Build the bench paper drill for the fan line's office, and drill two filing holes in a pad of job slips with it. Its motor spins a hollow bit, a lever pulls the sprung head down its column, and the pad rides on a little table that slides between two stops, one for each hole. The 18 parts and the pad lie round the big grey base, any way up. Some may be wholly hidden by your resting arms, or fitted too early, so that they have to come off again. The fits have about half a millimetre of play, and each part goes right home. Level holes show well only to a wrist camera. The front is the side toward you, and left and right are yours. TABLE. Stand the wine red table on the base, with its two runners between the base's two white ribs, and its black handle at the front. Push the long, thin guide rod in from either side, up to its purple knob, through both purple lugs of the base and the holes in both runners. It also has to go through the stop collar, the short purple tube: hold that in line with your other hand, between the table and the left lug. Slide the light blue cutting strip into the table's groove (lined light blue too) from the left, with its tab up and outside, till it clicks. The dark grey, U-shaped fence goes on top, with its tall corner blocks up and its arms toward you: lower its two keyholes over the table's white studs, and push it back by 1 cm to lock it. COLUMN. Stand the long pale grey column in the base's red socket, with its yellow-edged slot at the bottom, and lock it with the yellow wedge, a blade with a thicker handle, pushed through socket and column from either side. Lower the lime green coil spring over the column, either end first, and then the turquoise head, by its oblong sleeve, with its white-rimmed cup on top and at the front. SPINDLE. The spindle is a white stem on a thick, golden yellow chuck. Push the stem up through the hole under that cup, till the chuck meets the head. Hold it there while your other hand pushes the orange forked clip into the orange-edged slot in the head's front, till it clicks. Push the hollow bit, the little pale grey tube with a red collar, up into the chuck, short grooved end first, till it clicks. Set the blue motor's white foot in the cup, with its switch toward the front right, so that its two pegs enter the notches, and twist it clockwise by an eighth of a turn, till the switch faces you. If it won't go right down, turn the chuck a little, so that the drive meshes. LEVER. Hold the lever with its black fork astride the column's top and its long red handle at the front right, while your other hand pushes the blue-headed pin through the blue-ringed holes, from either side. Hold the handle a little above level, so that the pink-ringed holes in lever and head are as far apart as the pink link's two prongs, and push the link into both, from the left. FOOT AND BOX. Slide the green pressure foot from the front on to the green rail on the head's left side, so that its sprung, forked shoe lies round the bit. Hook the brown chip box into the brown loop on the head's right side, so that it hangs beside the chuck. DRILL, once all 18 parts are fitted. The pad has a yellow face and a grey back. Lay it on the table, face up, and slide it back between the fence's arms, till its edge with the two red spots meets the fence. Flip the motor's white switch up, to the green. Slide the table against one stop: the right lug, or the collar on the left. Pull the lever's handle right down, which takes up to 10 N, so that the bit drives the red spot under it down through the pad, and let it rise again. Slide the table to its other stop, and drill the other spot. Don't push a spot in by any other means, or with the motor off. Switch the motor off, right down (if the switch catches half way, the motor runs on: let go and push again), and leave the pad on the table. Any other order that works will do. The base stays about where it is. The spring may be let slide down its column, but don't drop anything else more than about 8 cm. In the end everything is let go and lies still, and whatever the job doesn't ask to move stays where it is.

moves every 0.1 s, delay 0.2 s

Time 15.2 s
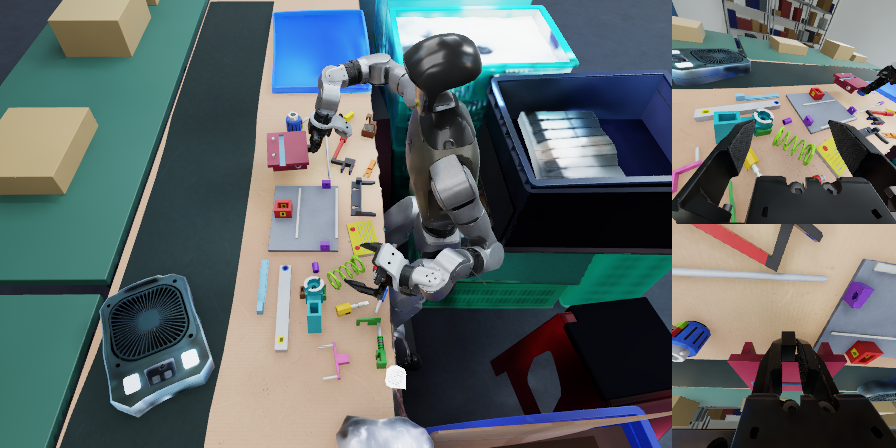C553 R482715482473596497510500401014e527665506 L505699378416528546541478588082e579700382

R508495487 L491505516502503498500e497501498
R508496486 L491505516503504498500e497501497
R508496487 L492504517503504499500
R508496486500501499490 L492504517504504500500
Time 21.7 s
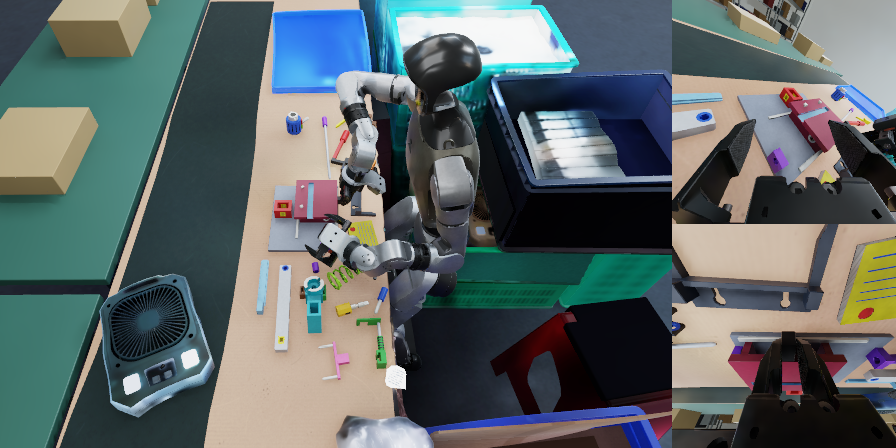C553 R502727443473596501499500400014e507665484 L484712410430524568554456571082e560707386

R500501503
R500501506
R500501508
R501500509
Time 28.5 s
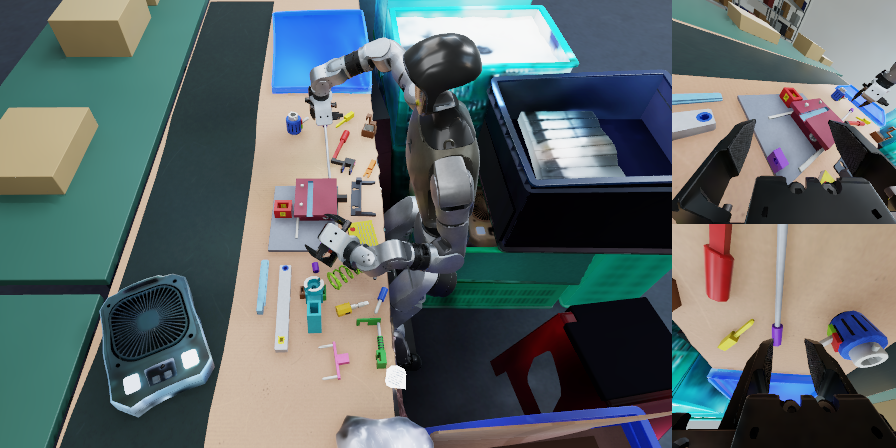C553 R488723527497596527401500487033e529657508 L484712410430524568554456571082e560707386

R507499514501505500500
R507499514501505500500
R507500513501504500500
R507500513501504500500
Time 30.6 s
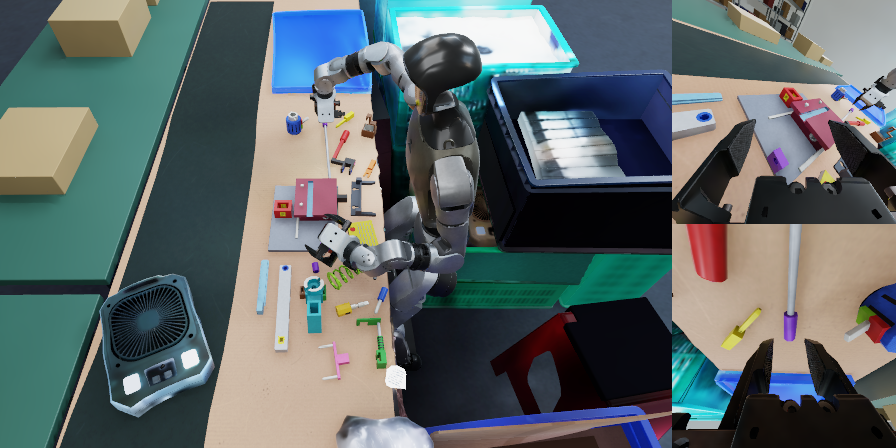C553 R491728534499596527400501494033e529660507 L484712410430524568554456571082e560707386

R499514504
R499509503
R500504502
hold
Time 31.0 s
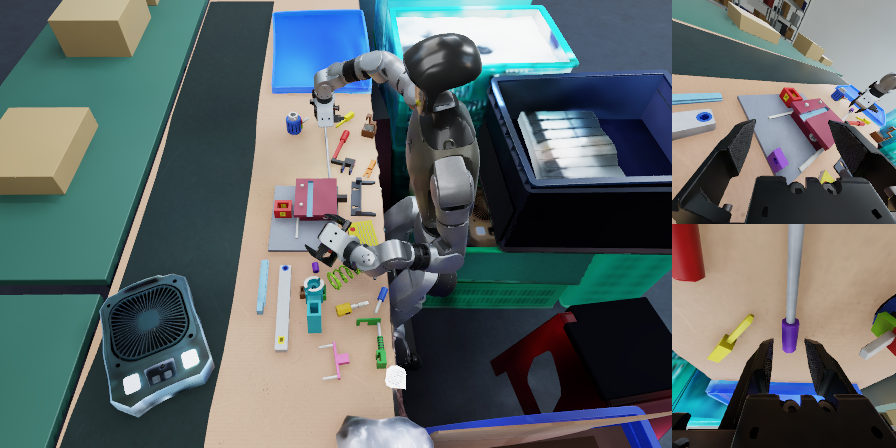C553 R490733535498596527400500494033e526664506 L484712410430524568554456571082e560707386

R500502499
R500501499500499500466
R500501499500499500466
R500501499500499499481
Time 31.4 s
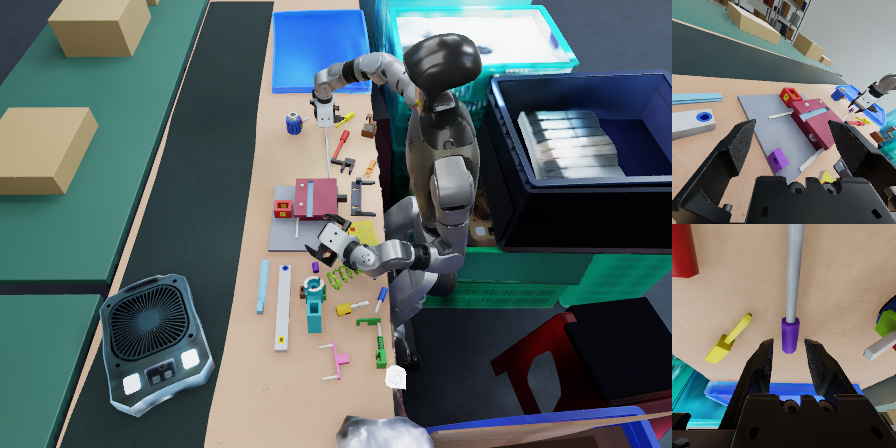C553 R490733536498596527400500495020e526665506 L484712410430524568554456571082e560707386

R500501499500500499485
R500501499500500499485
R500501499500499500485
R500493497
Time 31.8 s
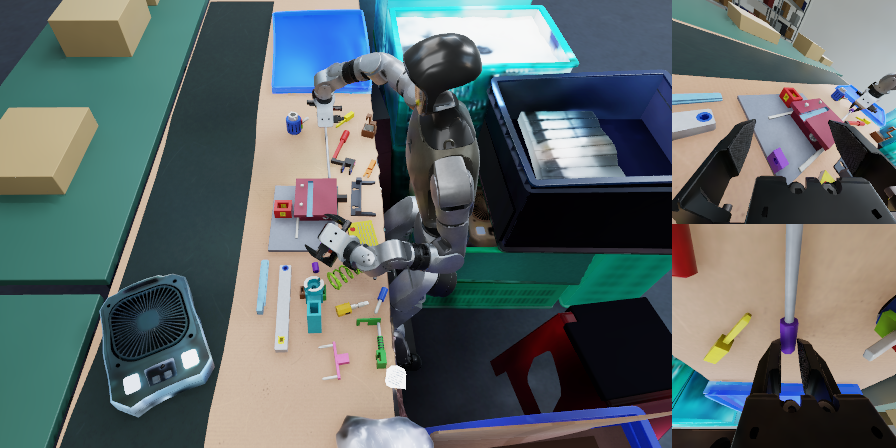C553 R490733536498596527400500494016e526664506 L484712410430524568554456571082e560707386

R500486496
R500480496
R500479498
R499486497
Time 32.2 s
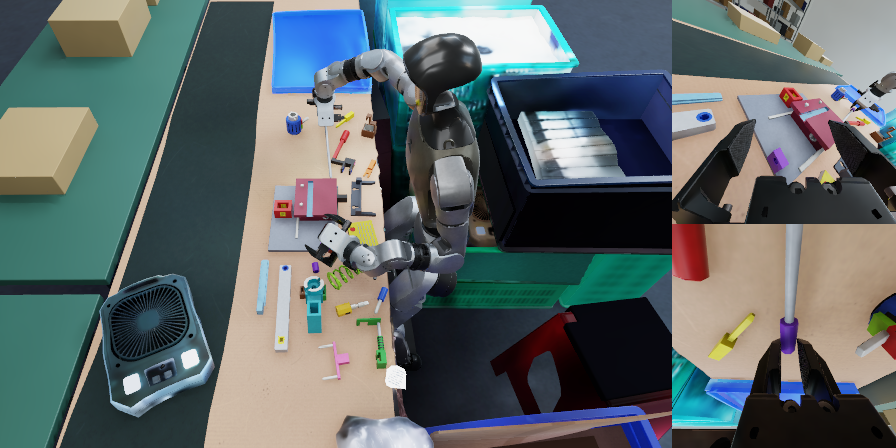C553 R491729535498596527400500493016e527662507 L484712410430524568554456571082e560707386

R498493498
R497496500
R497495502
R497495502
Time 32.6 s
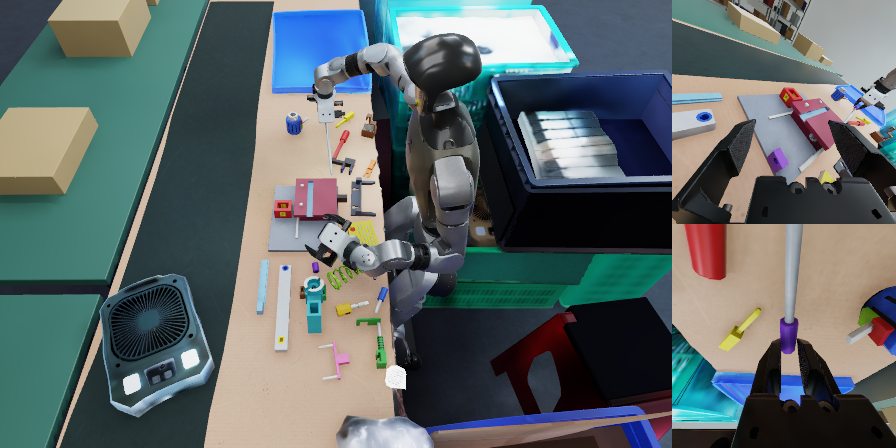C553 R491727534499596527400501493016e529660508 L484712410430524568554456571082e560707386

R497496502
R498497502
R499498502
hold
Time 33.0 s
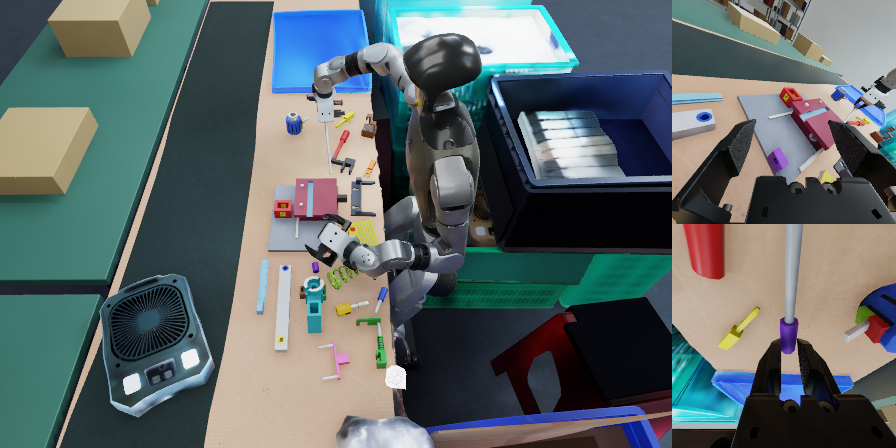C553 R490726534498596527400500493016e529659508 L484712410430524568554456571082e560707386

hold
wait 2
L501496497496503501500
L503492493493506500500
L504488490492508500500
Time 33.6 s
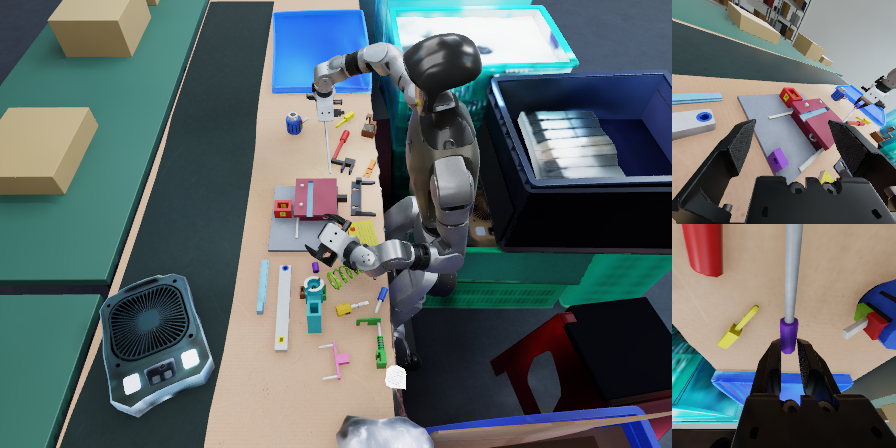C553 R490726534498596527400499494016e529659508 L485712410431524568555456571082e560706385

L504489493495506500500
L503493491492508500500
L503494489489512501500
L501497486486515500491
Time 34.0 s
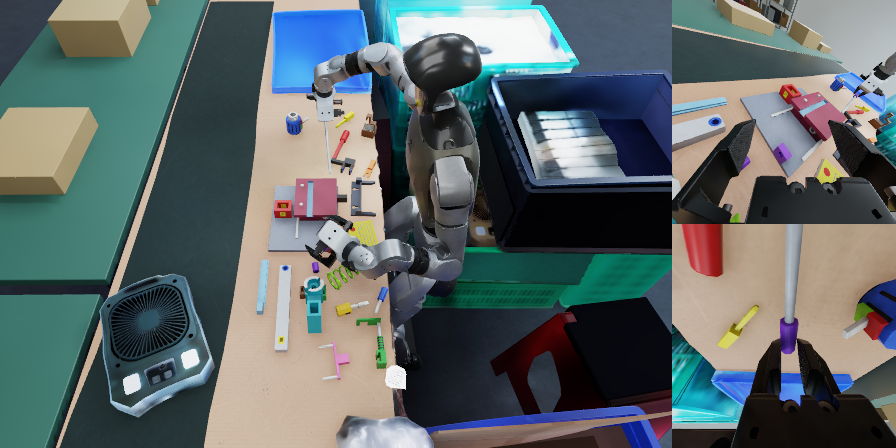C553 R490726534498596527400499494016e529659508 L486709407437531571561463570082e556704378

L501501487486515499491
L500502487486514500487
L499503487485513500491
L498504486485513500489
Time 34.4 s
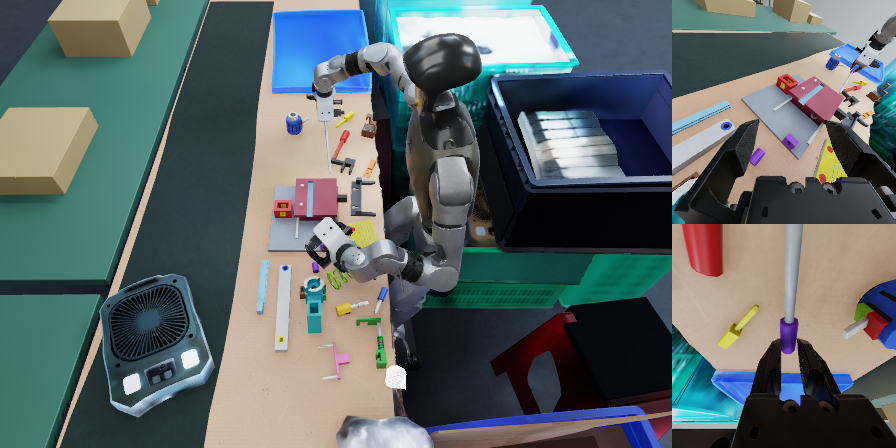C553 R490726534498596527400499494016e529659508 L487708403452544576575475561070e551698369

L498505486484514500492
L497506485484514501489
L497507485484514501492
L496508485484513501489
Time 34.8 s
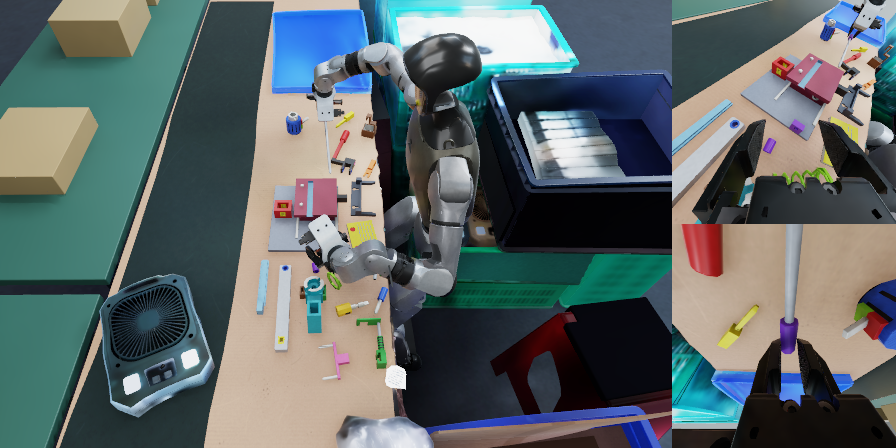C553 R490726534498596527400499494016e529659508 L487709400467557575586485549056e546692362

L496508485484513501492
L496509484484513501488
L495509484484513501491e487480492
L495506487489508501495e491482493
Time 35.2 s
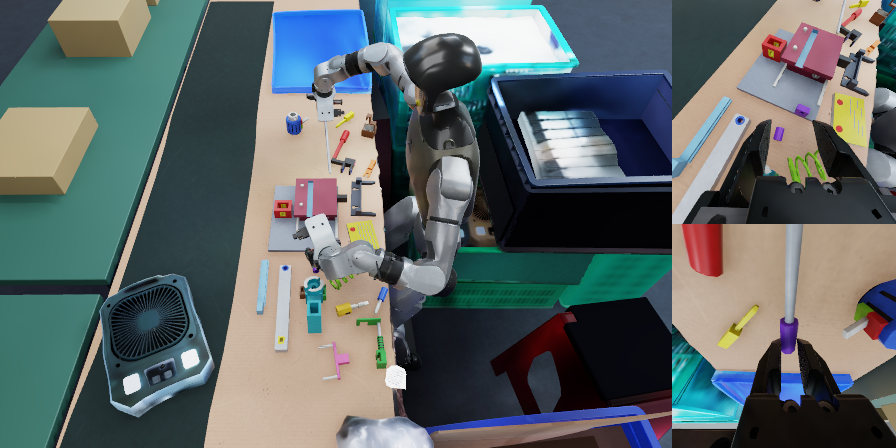C553 R490726534498596527400499494016e529659508 L487712397481570569594493534041e541686359

L496506490491506501500
L496505493493506501500
L494504491492506503500
L494504489491505503500
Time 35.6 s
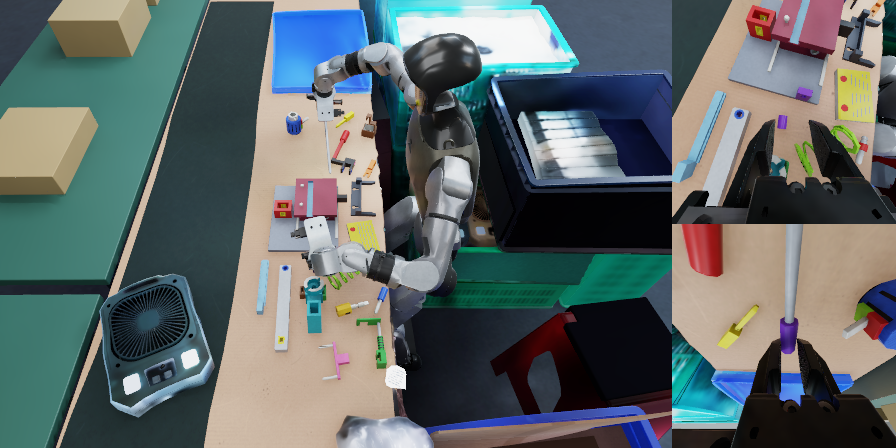C553 R490726534498596527400499494016e529659508 L487716395489578562597495523037e538682358

L494503490493503503500e495489497
L493502491495502503500e495488497
L494502493497501502500
L494502496
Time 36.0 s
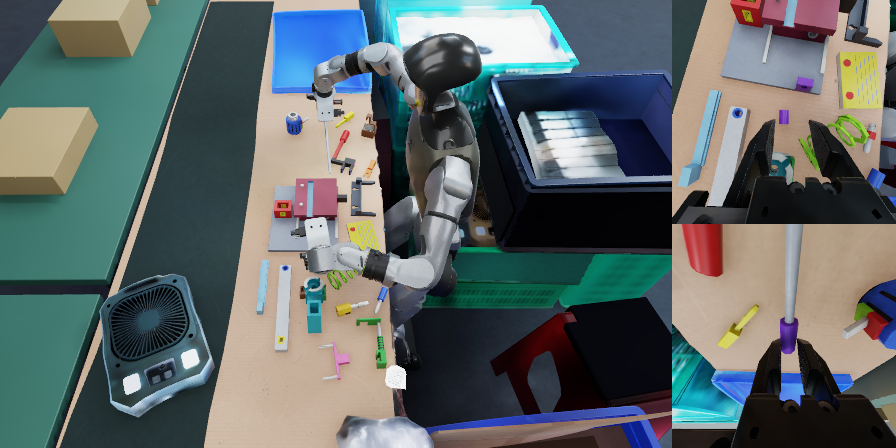C553 R490726534498596527400499494016e529659508 L487719393493583555599498516037e536680358

L493500495498500502500
L492500495497500503500
L492500494497501503500
L492501493496500503500e496493499
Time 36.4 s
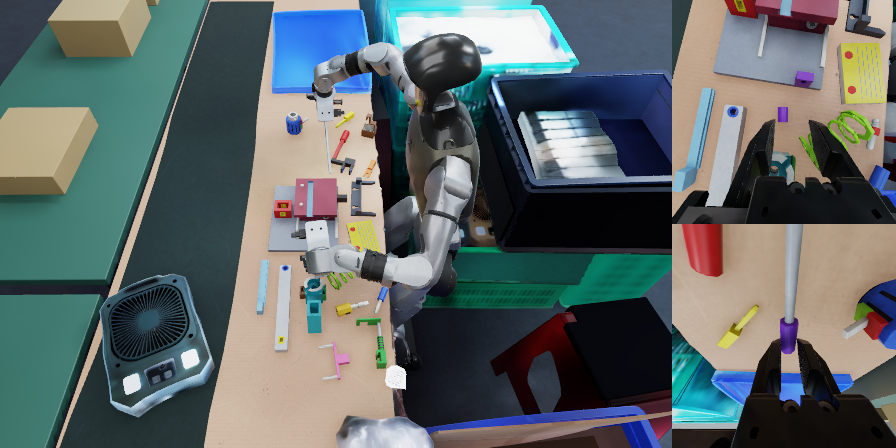C553 R490726534498596527400499494016e529659508 L488721393496584555599497513037e535679358

L491500494497500503500e495492499
L493501495497500503500
L493501495498500502500
L492500494498500503500
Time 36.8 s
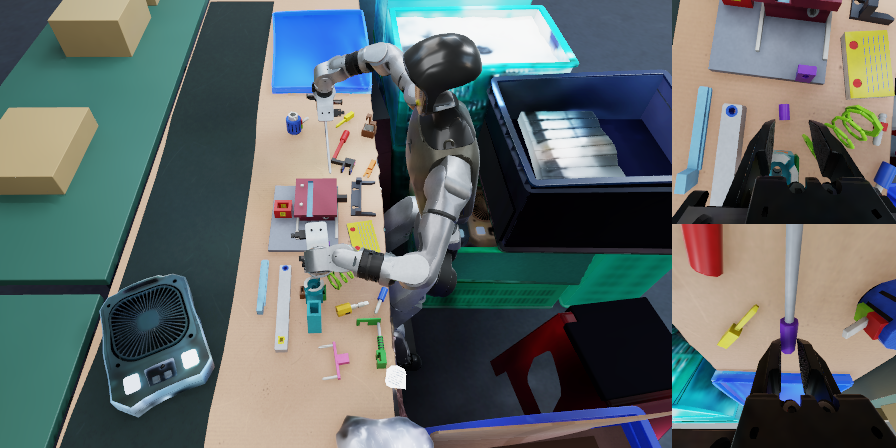C553 R490726534498596527400499494016e529659508 L488723392497586551599497510037e534678358

L491498494498500503500
L492496495498499503500
L491494495499498503500
L492494495499498503500
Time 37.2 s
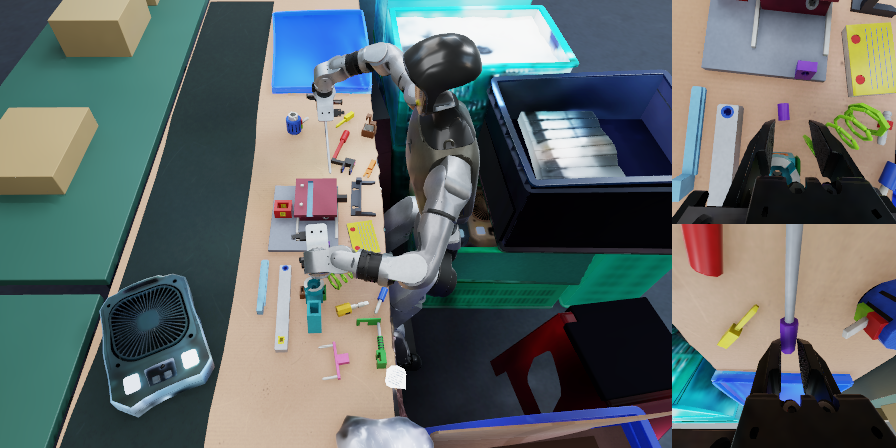C553 R490726534498596527400499494016e529659508 L488724392498586551600497508037e534678358

L492494495499498503500
L492494495499498503500
L493495496499498503500
L495496497
L497498498
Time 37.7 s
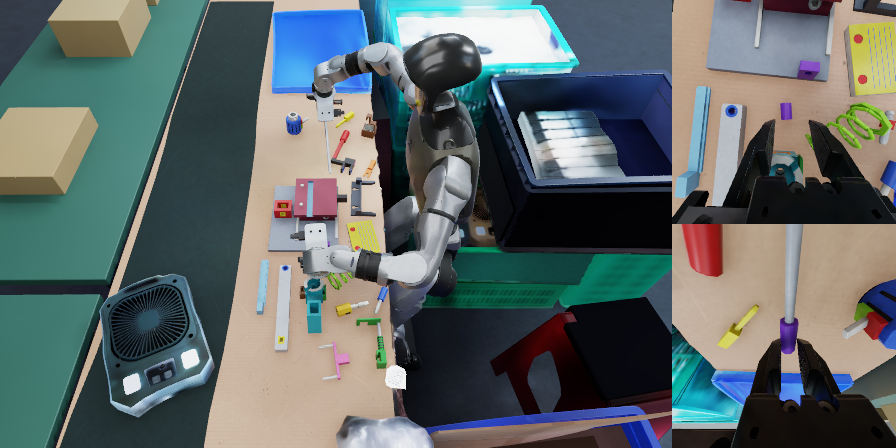C553 R490726534498596527400499494016e529659508 L486723392496586550600499509037e534678358

L498499499
hold
hold
hold
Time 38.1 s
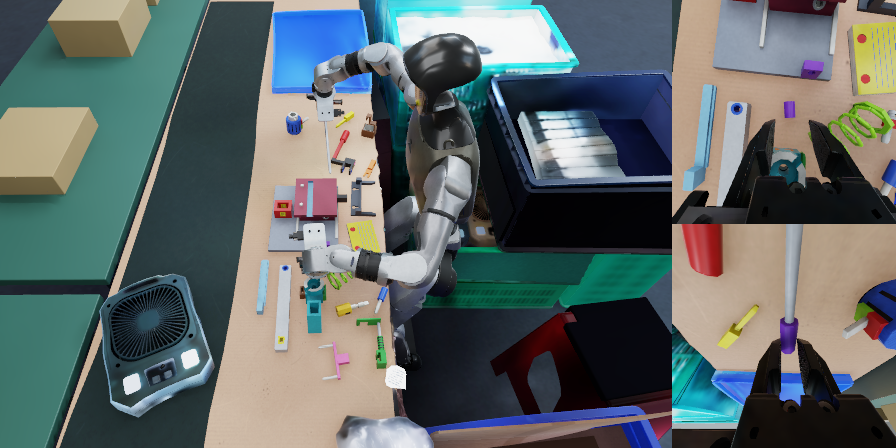C553 R490726534498596527400499494016e529659508 L486723391495587550599500510037e533678358

hold
L500505503500499500500
L499510506500497500500
L499515508500496500500
L501512507
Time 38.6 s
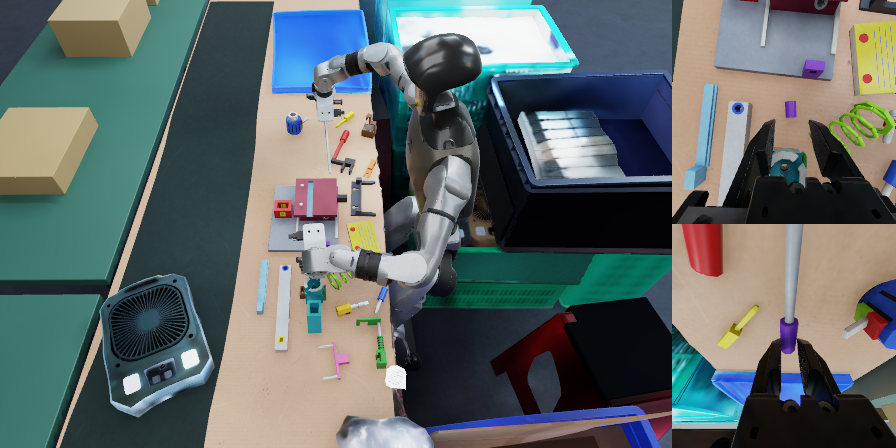C553 R490726534498596527400499494016e529659508 L485723391494587550599501511037e533678358

L502512507
L502512507
L502511507
L502511505
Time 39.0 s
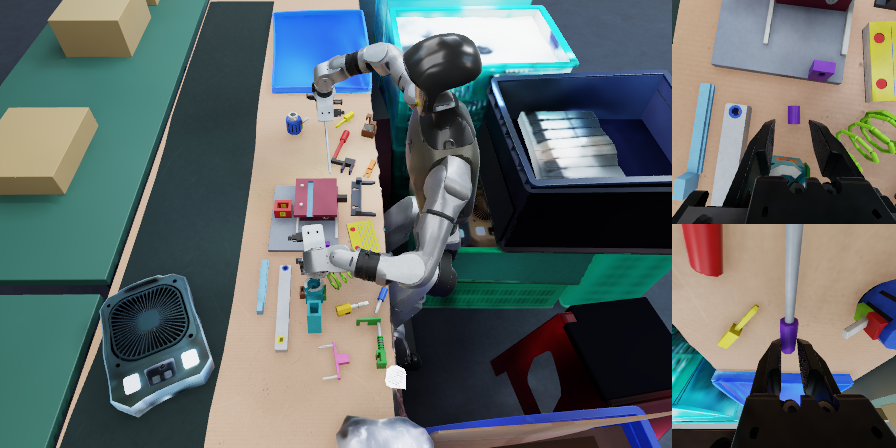C553 R490726534498596527400499494016e529659508 L485727394492587549599501514037e533680360

L502511505
L502511506
L502509504
L502506502
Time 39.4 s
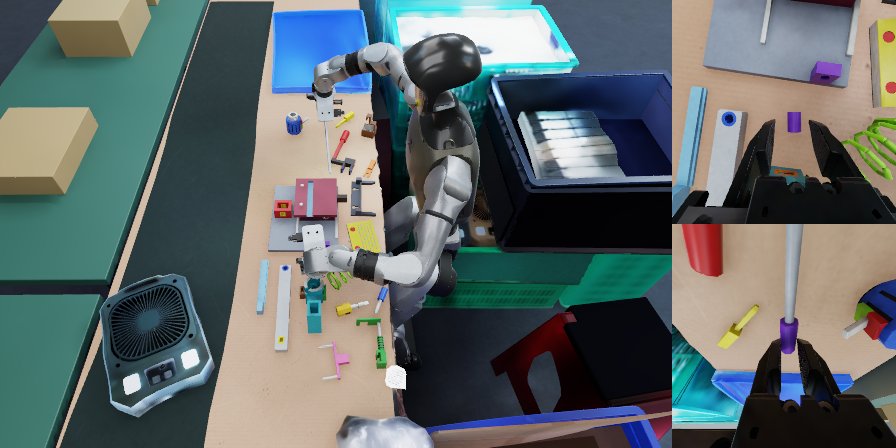C553 R490726534498596527400499494016e529659508 L484730395492587549599501514037e533682361

L502504501
L503503502
L503502502
L503502503500500499463
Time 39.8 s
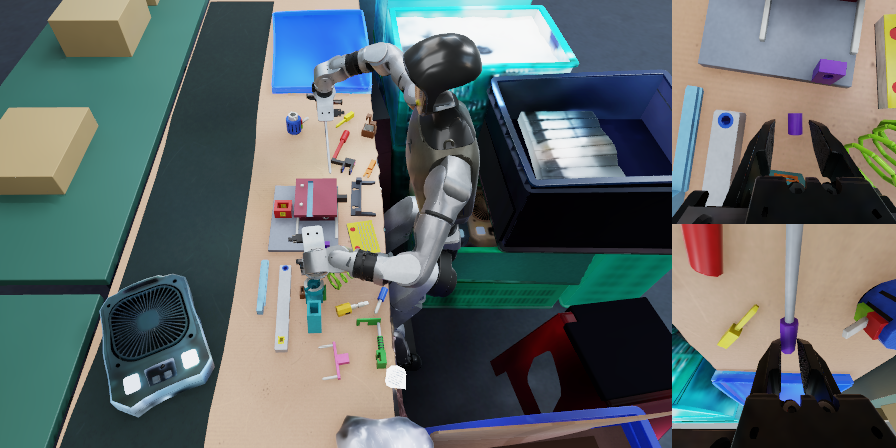C553 R490726534498596527400499494016e529659508 L484731395492587549599501514037e532682361

L502502502500500500463
L502501501500500500479
L501501501500500500486
L501501500500500499486
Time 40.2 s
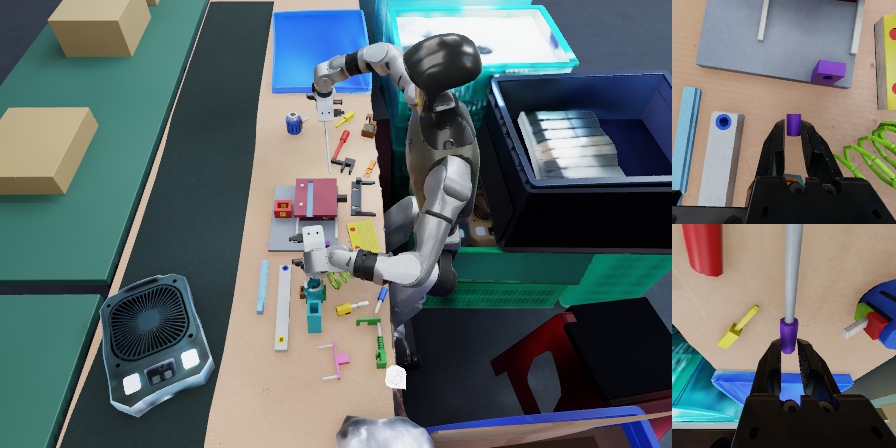C553 R490726534498596527400499494016e529659508 L485731396492587549599501514015e532682361

L501501500500500499486
L501495498
L501490496
L501488496
L499484497
L498481497
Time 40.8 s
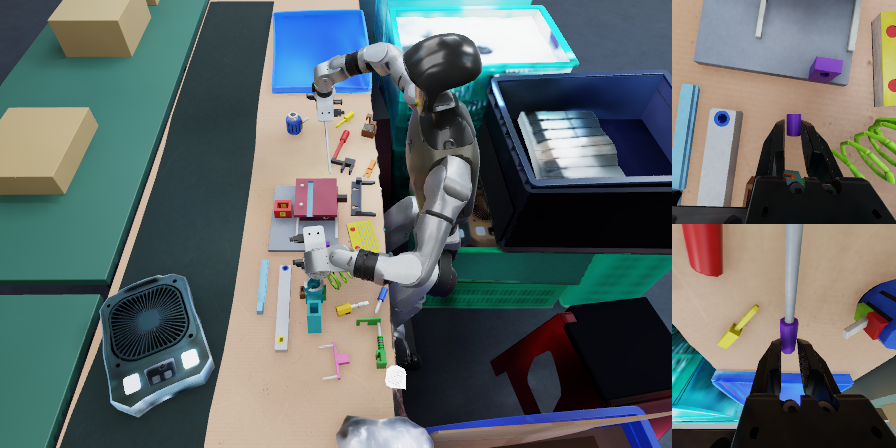C553 R490726534498596527400499494016e529659508 L485730395493588548599500514015e533682360

L498482497
L497487500
L497493501
L497495501
